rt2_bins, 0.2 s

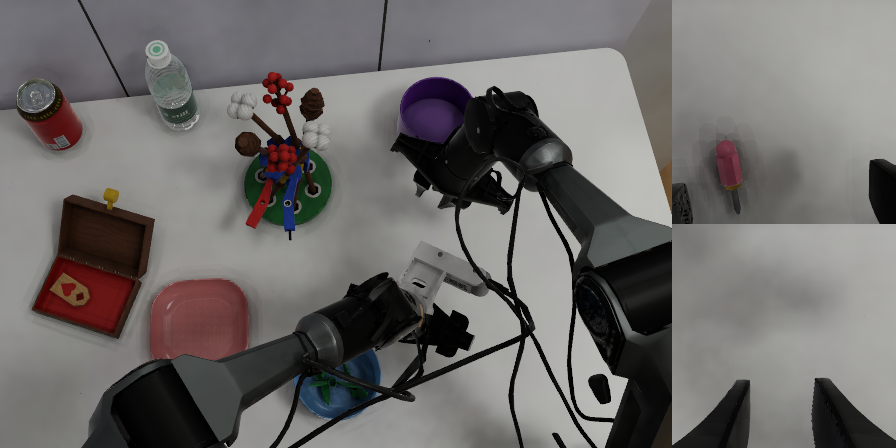R 389 -176 102, 6 19 -98, -55 -81 -19, 28. L 235 -136 54, 16 -29 -94, -55 -82 16, 84. Camera 17 -1 1018, 35 -4 -94, -12 -99 0

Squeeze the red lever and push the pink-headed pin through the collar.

0 128 128 128 128 128 128 187 133 119 147 101 118 128 54
